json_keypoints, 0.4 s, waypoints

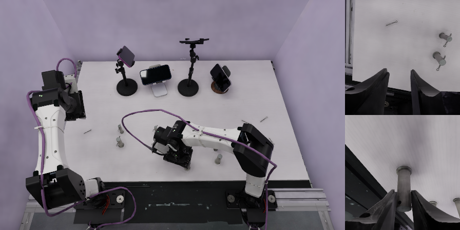R 135 -44 53, -1 -1 -100, 94 -34 -1, 19. L 266 372 222, 49 10 -87, 21 -98 0, 30. Camera -183 13 960, 52 0 -85, 0 -100 0
{"right": {"points": [136.7, -42.6, 172.7, 116.9, -37.4, 52.8, 153.9, -50.8, 52.6]}, "left": {"points": [207.8, 359.1, 326.1, 271.3, 347.0, 221.9, 260.9, 396.1, 222.0]}}

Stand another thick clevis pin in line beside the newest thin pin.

{"right": {"points": [159.8, -49.4, 189.4, 150.4, -45.0, 69.4, 167.5, -55.3, 69.4]}, "left": {"points": [208.0, 359.2, 326.4, 271.9, 347.1, 222.5, 261.5, 396.4, 222.6]}}
